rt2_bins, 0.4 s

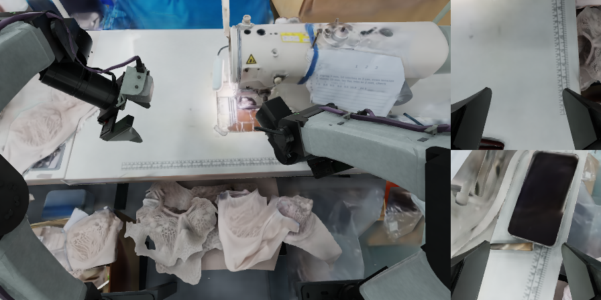R 335 -254 56, 34 -82 -46, -94 -27 -22, 87. L 384 181 109, -3 -68 -73, -99 11 -6, 86. Camera 79 14 575, 43 -4 -90, -5 -100 2

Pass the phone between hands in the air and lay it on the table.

0 129 128 125 127 125 124 0 127 128 128 127 128 128 0
